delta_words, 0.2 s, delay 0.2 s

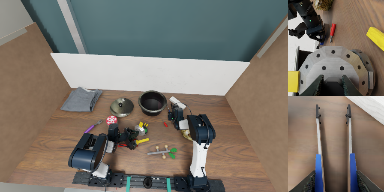R 266 864 582, -4 57 82, 100 -1 5, 39. L -30 792 354, 86 32 39, -20 92 -33, 20. Camera 882, 2 74 67, 100 -2 0

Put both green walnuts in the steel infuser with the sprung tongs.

R right 1 down 2 near 3 tipnear 1 cw 1 close 2 L right 0 close 12
